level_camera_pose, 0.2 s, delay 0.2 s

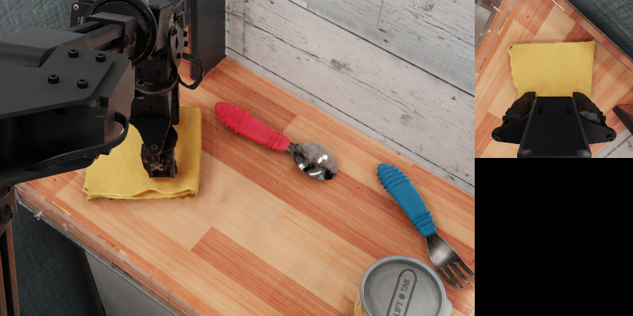R -68 577 416, -1 100 2, 1 -2 100, 49. Camera 601, 0 82 57, 100 0 0
R483644354499600502501498600049

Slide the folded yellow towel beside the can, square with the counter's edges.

R487645345500600501516499599049
